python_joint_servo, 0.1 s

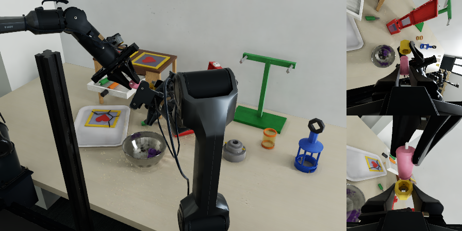R joints 41 89 -35 -16 -44 -46, 319 -4 224, 66 73 -14, 49 -28 83, 38. L joints -35 81 -72 -25 53 -45, 260 26 274, 25 -59 -77, 24 -73 64, 23. Camera -442 -448 706, 75 37 -54, 44 -90 0
right.servo_j([0.710, 1.557, -0.604, -0.280, -0.771, -0.805])
right.gripper.move(0.038)
left.servo_j([-0.604, 1.410, -1.259, -0.444, 0.932, -0.779])
left.gripper.move(0.023)

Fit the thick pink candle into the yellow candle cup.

right.gripper.move(0.000)
left.servo_j([-0.599, 1.431, -1.266, -0.483, 0.932, -0.768])
left.gripper.move(0.000)
